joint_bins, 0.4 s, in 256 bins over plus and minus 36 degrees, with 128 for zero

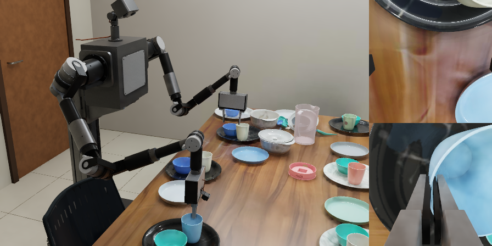R joints 142 -61 -112 -72 34 114 0, 547 -470 89, 0 -9 -100, 13 -99 9, 1. L joints -116 -108 84 -106 25 130 -76, 467 423 137, -2 0 -100, 100 0 -2, 82. Camera 946 -1679 907, -32 88 -34, 94 34 0

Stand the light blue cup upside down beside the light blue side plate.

131 127 129 127 128 132 129 0 128 128 128 128 128 128 128 255
